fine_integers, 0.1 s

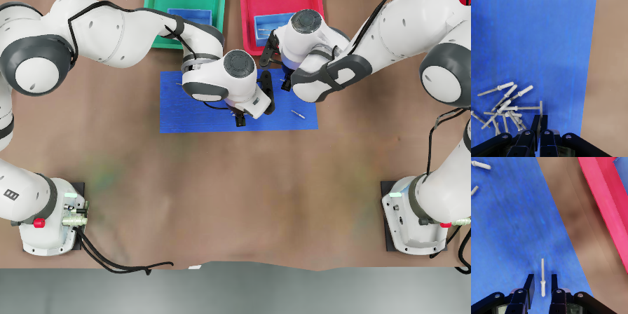R 376 -177 15, 0 0 -100, 94 -35 1, 24. L 268 -17 19, 1 0 -100, -99 -11 -1, 5. Camera -158 -23 1257, 23 1 -97, 0 -100 -1
37560,-17681,1510,25806,17821,25,2358,26827,-1733,1899,-23358,20953,-56,474

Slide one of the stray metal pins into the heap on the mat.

37681,-17504,916,25838,17827,24,2437,26794,-1722,1909,-23335,20982,-38,187
